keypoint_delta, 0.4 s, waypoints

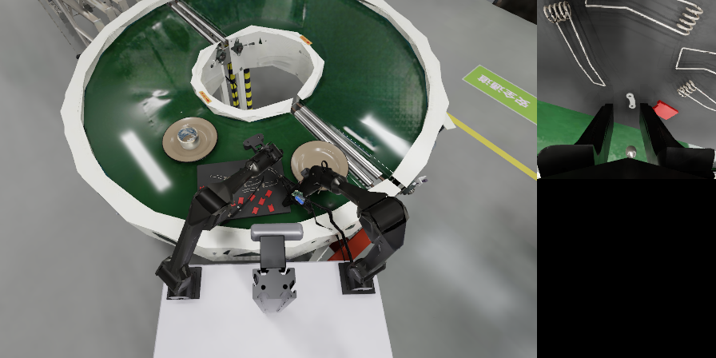R 61 968 396, -45 89 -4, -65 -29 70, 0. L -33 965 566, -18 91 37, -85 4 -53, 24. Camera 997, 0 89 46, 100 0 0

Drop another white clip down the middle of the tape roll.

R500513500504501499504502499 L501516502506501502498500497
